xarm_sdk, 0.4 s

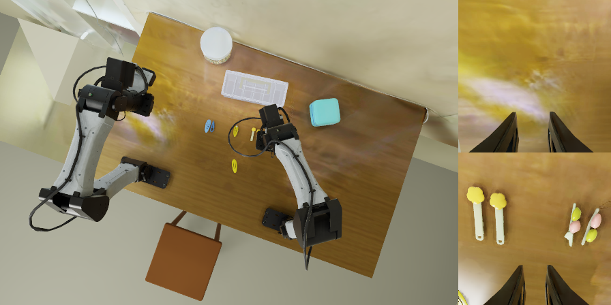R 265 -113 55, -2 -1 -100, 24 -97 0, 20. L 247 320 175, 24 0 -97, 0 -100 0, 28. Camera 157 -3 942, 3 2 -100, 34 -94 -1
right.set_servo_cartesian([265.0, -112.7, 55.3, 179.9, 0.9, 14.0])
right.set_gripper_position(176)
left.set_servo_cartesian([247.2, 319.9, 175.1, 179.8, -14.2, 0.2])
left.set_gripper_position(240)

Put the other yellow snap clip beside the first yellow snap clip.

right.set_servo_cartesian([208.9, -70.8, 63.3, 180.1, 0.4, 17.7])
right.set_gripper_position(228)
left.set_servo_cartesian([247.1, 319.8, 175.3, 179.9, -14.2, 0.3])
left.set_gripper_position(247)
